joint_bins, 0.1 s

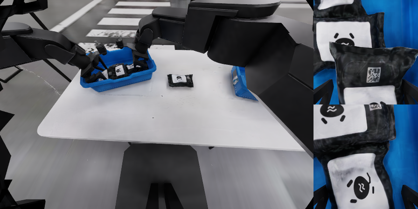R joints -85 -4 94 -41 -74 54 49, 639 140 24, -2 42 -91, 98 20 7, 92. L joints 92 -62 -105 93 79 -39 -45, 543 266 34, 16 -44 -88, -94 -33 -1, 87. Torso joints 171. Base. Camera 216 28 331, 50 0 -87, 0 -100 0

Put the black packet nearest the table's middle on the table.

128 127 128 129 128 129 128 235 128 128 128 128 128 128 128 225 128 128 128 128
